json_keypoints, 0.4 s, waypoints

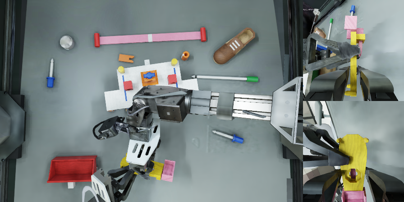R -106 9 85, -77 1 -63, 61 -26 -75, 43. L -111 46 91, 47 -69 -55, -76 0 -65, 10. Camera 24 -4 714, 7 0 -100, 0 -100 -1
{"right": {"points": [-13.1, 8.5, 161.3, -125.0, 17.6, 108.5, -86.8, 1.1, 61.8]}, "left": {"points": [-167.0, 128.7, 156.9, -121.8, 45.9, 81.3, -99.2, 46.0, 100.6]}}

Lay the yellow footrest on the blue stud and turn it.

{"right": {"points": [-12.5, 8.7, 170.4, -110.9, 13.2, 101.0, -98.5, 8.1, 86.1]}, "left": {"points": [-166.5, 128.5, 158.9, -126.6, 44.5, 80.0, -93.8, 45.1, 107.6]}}
